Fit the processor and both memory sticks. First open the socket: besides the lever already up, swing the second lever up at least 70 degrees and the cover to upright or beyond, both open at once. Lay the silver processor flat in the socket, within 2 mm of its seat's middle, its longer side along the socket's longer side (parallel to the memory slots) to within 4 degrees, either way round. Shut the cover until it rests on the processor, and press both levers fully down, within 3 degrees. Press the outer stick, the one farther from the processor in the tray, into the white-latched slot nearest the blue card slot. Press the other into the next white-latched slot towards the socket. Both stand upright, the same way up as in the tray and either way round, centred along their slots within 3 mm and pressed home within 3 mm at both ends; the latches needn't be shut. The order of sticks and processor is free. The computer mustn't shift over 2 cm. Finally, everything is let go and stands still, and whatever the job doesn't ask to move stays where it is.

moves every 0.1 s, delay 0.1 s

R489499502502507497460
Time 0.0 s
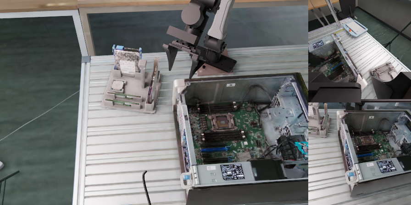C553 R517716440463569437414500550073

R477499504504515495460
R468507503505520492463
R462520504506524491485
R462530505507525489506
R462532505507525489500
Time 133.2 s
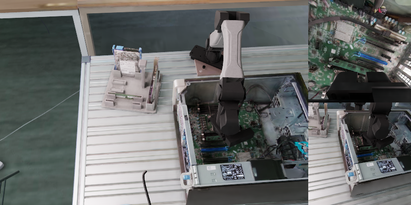C553 R553771418504599491410500457000

hold
hold
hold
R496478505500501502500
R493455510500501504500
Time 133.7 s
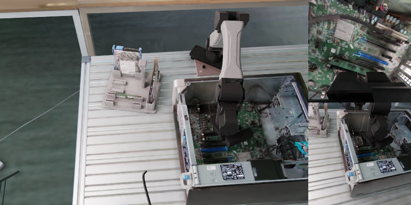C553 R553771419505600492410501456000

R481441517496501508500
R470429513487501512500
R467437520486501512500
R472457530490500511500
R480477531496500508500
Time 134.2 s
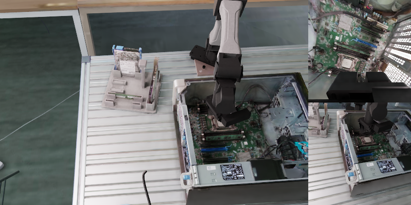C553 R547754428499599489410494458000

R488494525499499506500
R492501516498499504500
R495503511497499504500
R495498506496500503500
R496495502495500503500
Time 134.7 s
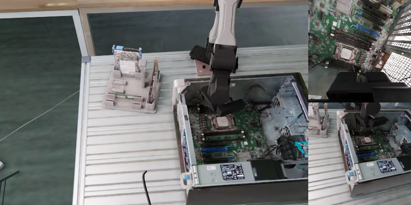C553 R543757438496599491410492457000

R497495499495500503500
R498496498495500503500
R499497498496500503500
R499497498496500503500
R499498498496500503500
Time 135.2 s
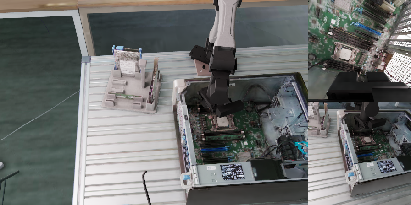C553 R543759438495599490410491457000

R499497498497501503500
R499494498497501503500
R499493498497501503500
R498493498497501503500
R499493498497501502500
R499493498497501502500
R499493498497501502500
R499493498497501502500
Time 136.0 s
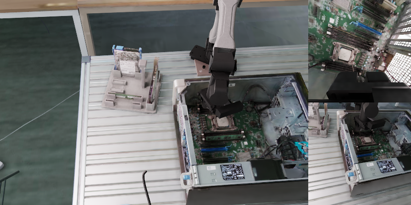C553 R543761438495599489410490457000

R499493499497501502500
R500495499
R501497499
hold
hold
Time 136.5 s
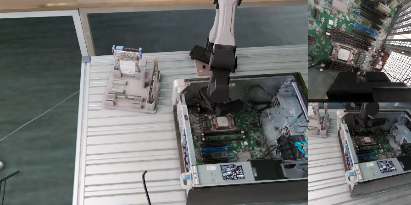C553 R542759438492599486410487458000

hold
hold
R511495501
R522490502501499500500
R532490503501499498500
R534491500500500497500
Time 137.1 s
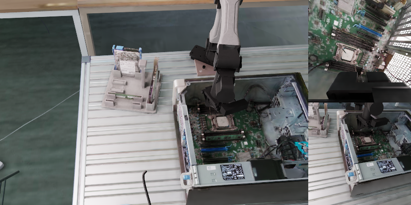C553 R547758439493599488411488456000

R533496498500502494500
R534500498502502491500
R532508497502503490500
R532515495501502490500
R523514495502502492500
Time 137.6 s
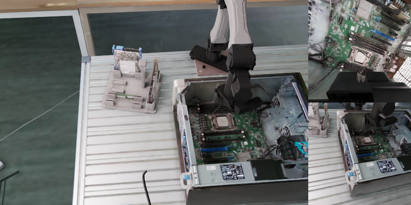C553 R560758440498599489411493455000

R518521500504501495500
R514525503504501497500
R513526504504501498500
R510524505505501498500
R506522505505501498500
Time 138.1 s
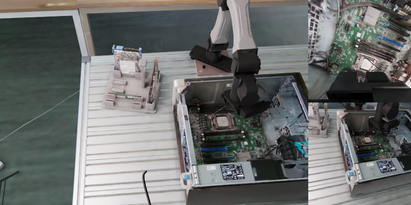C553 R566763438502599487410496456000

R504520505505501499500
R504519505505500499500
R503519505505500499500
R502519505505500499500
R502519506505500499500
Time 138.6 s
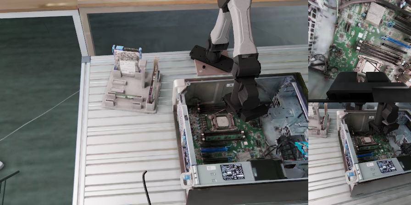C553 R567768438502599487410497457000

R501516506504500499500
R501513506504500499500
R501511506505500499500
R501510506505500500500
R501510506505500500500
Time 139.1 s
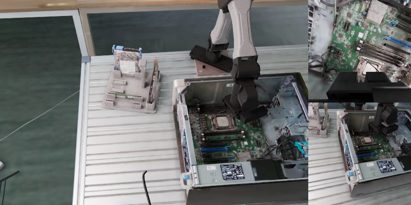C553 R567770438503599487410497457000

R500508505504500500500
R500505505503500500500
R499502504
R499502503
R499502503
R499501503
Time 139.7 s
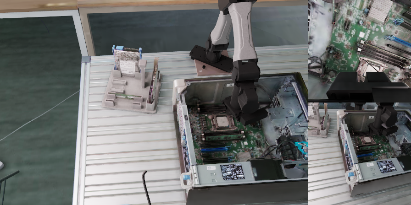C553 R568772438503599489410498456000

R499501503
R499500503
R499500503
R499500502
R499500502
R499500502
R500500502
R500500502
R500500502
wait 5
R500497499501501499500
R500494496502501498500
R501483493501501497500
R503475491498500496500
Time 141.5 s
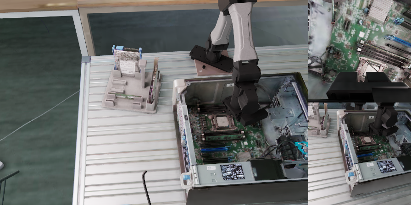C553 R568771438502600491410498457000

R505465485495500496500
R507458478493499495500
R508452467490499494500
R509451455487499493500
R507460448485500494500
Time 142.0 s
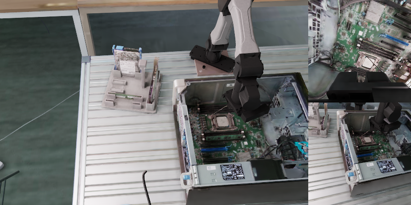C553 R567759438503600497410502457000

R504472452486499496500
R501482463489499497500
R500485468490499497500
R500485470489499497500
R499487471489499498500
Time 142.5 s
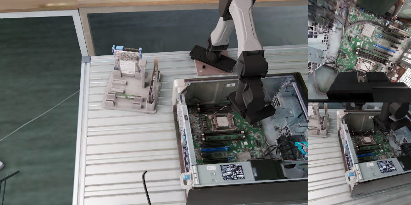C553 R568753429506600493409503458000

R498491472489499498500
R497494472489499498500
R497495473489499498500
R498494473489498498500
R499493476490498498500
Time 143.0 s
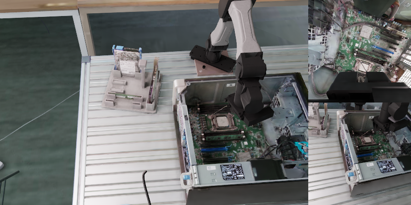C553 R567753428507600493409503458000

R500493477490498498500
R500492477490499498500
R500491477490499498500
R500491477490499499500
R500491481491499499500
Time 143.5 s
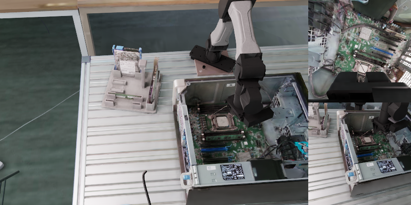C553 R567754426507599490409503458000

R501493486494499499500
R501495493497499500500
R500496496
hold
hold
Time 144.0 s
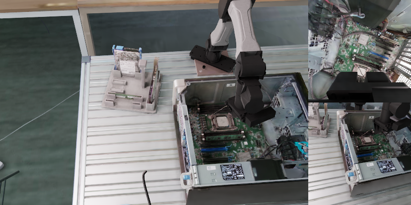C553 R567752422508598484410501457000

hold
R500500498499500500500
R499500496498501500500
R497500496
R495501497499502500500
R491504498500503500500
R488506498501504500500
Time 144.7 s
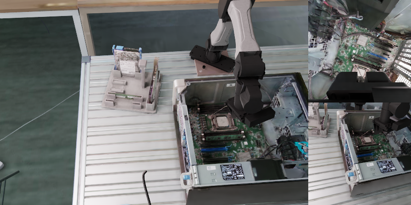C553 R566752420508598482410500457000

R486509499502504500500
R486511499503505500500
R486512499503504500500
R487512499502504500500
R492508499501503500500
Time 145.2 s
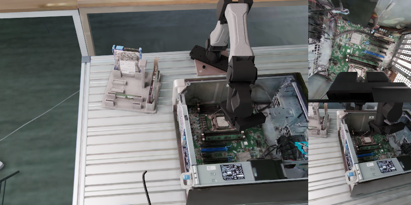C553 R561755420507598484407501463000

R493508500502502500500
R494510502503502500500
R493511501503502500500
R494509501
R495508500502502500500
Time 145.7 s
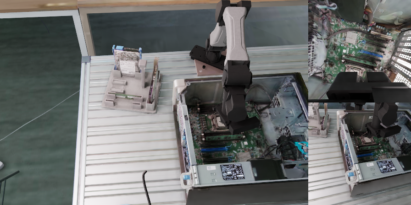C553 R558757419507599486406502466000

R495509501
R495510501502502500500
R495509501
R497507503
R499506503
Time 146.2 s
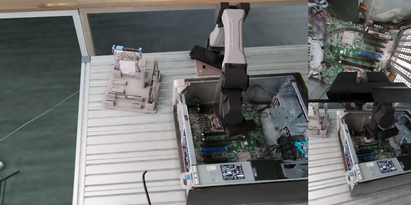C553 R556759418507599486405502467000

R500506503
R500506503
R500505504
R500505504
R500504504
R500504504
R500504504
R500503503
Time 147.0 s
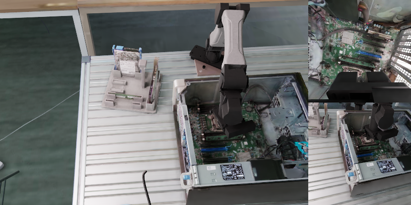C553 R556760418507599486405502468000

R500502503
R500502503
R500502503
R500501503
R500501503
R500501503
R500501502
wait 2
R501499502
R502497502
R502497504502500500500
R502497505
R501497505
R501497505
R502497504
R501497505
R501497505
R501497504
R501497504
R501497504
R501497504
R501497504
R501497504
R501497504
R501497504
R501497499499500500500
R501497495497500500500
R502495494497500500500
R502493494496499500500
R503489494495499500500
R504485495494499500500
R504485496495499500500
R503484498495499500500
R503485500497499500500
R502486503498500500500
R502486502
R502486502
R502486502
R502486502
R502486502
R502486502
R502486502
R502486502
R502486502
R502486502
R502486502
R502486502
R502486502
R502489501
R502492499
R502494498
R502497497
R502496497
R502496497498499500526
R502496497498499500526
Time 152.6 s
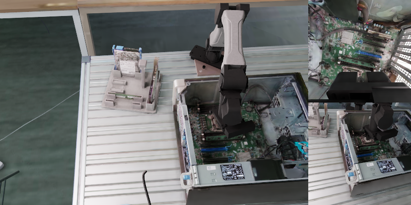C553 R556760418507599486405502468003

R502496497498499500521
R501495490495500501500
R501495489494500501500
R501495489494499501500
R501495492496499500500
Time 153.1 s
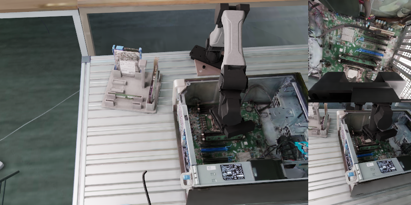C553 R556761420507599489405503468026

R501495495
R501495496
R500495496
R500495496
R500496496
R500496496
R500496497
R500496497
R500496497
R500496498
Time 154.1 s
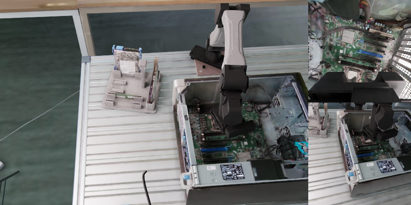C553 R556760419507599487405502467026

R500498499
hold
hold
hold
R495502502500500502474
R491505503500500502474
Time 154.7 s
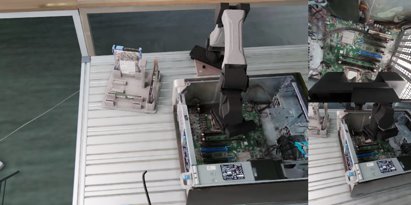C553 R556760418507599486405502467020

R490506504501500503488
R490510508503500502500
R490514510503500502500
R490515511504500502500
R489517513505501502500
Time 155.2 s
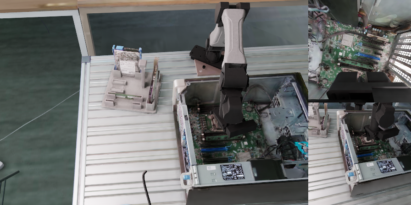C553 R556760416506598482406500466000

R489517512505501501500
R489519512505501501500
R490517512505501501500
R492515512505501501500
R493514512505501501500
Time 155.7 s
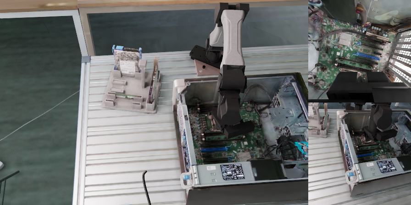C553 R554762416505598482406499466000

R493513512505501501500
R493513512506501501500
R493512512505501501500
R494510510505501501500
R496508507504500500500
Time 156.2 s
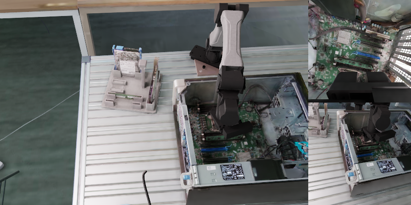C553 R553763418505599483406499467000

R499505503
R500505503
R501505503
R501505503
R501504502
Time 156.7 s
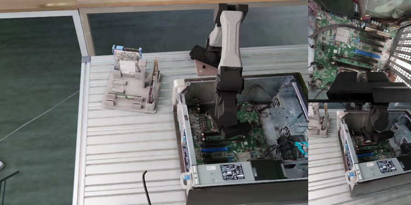C553 R552764419504599484406499466000

R501504501
R500503501
hold
hold
hold
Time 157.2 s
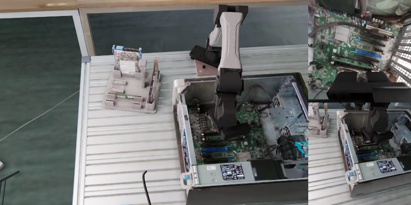C553 R552765419504599486406499466000

R500503500
R500506500501501500500
R500508500
R500509499502500500500
R500509498
R500509497
R500507496500500500500
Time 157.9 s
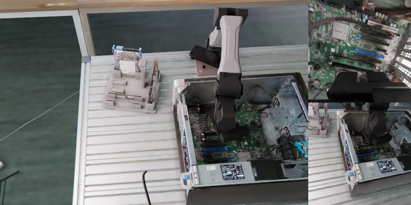C553 R552768420505599490406501466000

R500506496
R500506497
R500505496
R500503496499500500500
R500504497
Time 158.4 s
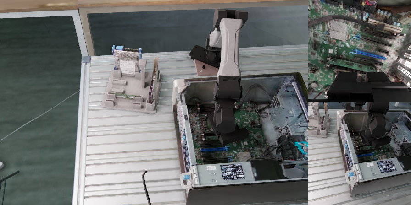C553 R552770420505599491406501466000

R500503497
R500501497
R500501497
R500501496
R500501497
R500501497
R500501497
R500501497
R500501497
R500501497
R500501498
R500501498
R500501498
R500501498
R500501498
R500501498
R500498499
R500496501500501500500
R500492501
R500489501499501500500
R504477504498500500500
R507465507
R512457520496501500500
R516449529493502501500
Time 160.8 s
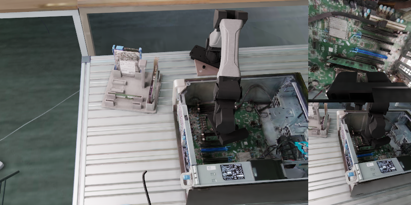C553 R552770422505600493406502466000

R519452536491503500500
R520463536493503500500
R516476535497503499500
R514483528498503499500
R512489522498503500500
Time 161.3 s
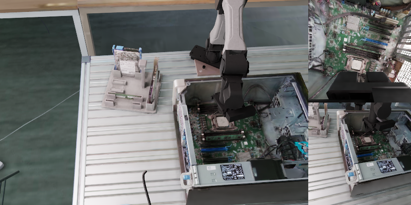C553 R557758433505599486405500467000

R511493518498502500500
R510495515498502500500
R507493513
R506492511498502500500
R506492510497502500500
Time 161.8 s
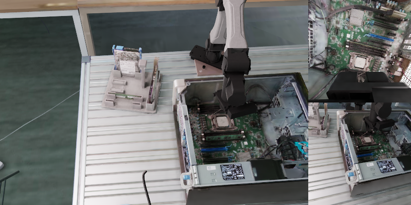C553 R560760436505599487405501469000

R507494510
R507495511
R507494510
R506491510
R505488508
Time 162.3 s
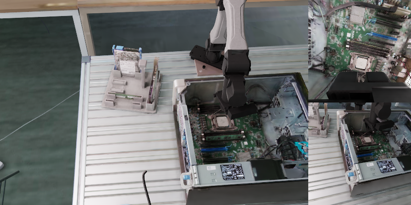C553 R561763437505599486405501469000

R504487508
R504487507
R504487507
R503489506
R501494506
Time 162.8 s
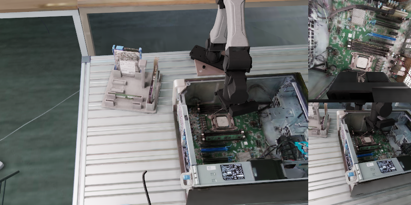C553 R562761438505599484405500470000

R500499505
R500501503
hold
hold
hold
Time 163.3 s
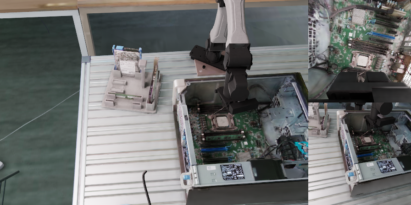C553 R562760439505599484405500470000

R500501500
R501502501501499500500
R503505501502498500500
R506508500503497500500
R507511500504497500500
R507514500505497500500
R504514500505498500500
R503513500504498500500
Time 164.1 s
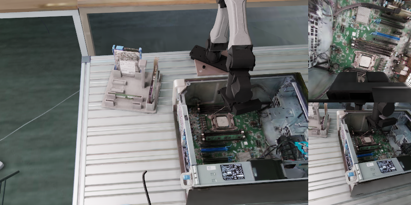C553 R564761440505599486406500467000

R503513499504498500500
R504514499504498500500
R504516499504498500500
R503515498504498500500
R502513498503499500500
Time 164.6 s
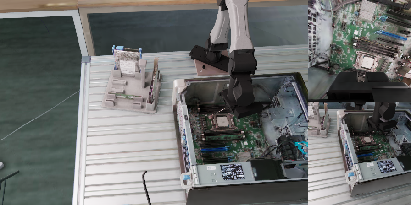C553 R566764440505599489406501465000

R501511497
R501509497
R501508497
R500508497
R500508498
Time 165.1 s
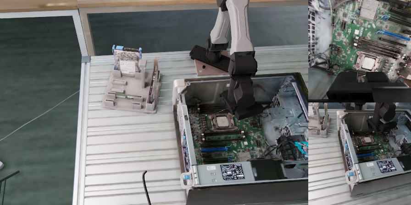C553 R566765440505599491406501465000

R500506498
R500503499
R500501499
hold
hold
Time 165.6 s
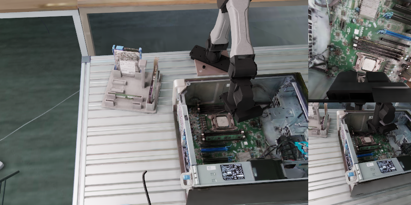C553 R566767440505600492406502465000

R501504499501499500500
R502507498
R502509499502499500500
R502508499
R501505500
R501504500501499500500
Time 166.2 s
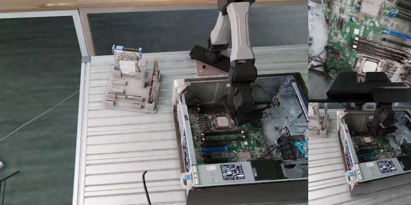C553 R566770439505600494406502465000

R502505501502499500500
R501507501
R501506500502499501500
R501504500
R501504500
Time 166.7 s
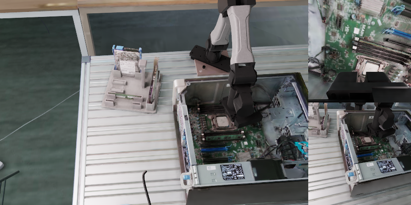C553 R566772440504600496407503464000

R501504500
R501504500
R501504500
R501504500
R500504500
R500504500
R500504500
R500503500
R500503500
R500504500
R500504500
R500504500
R500504501
R500498502
R499492503500500499500
R497481499497501498500
R496470496494502498500
R492454490491505499522
R487439480487508499522
R477434471485515500518
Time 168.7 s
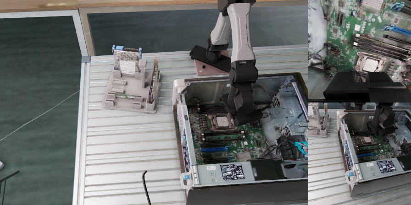C553 R566767441504600497406502465014

R470437470486520501500
R465444475488524502500
R464449480489525502500
R462453484490526502500
R460455487490526503500
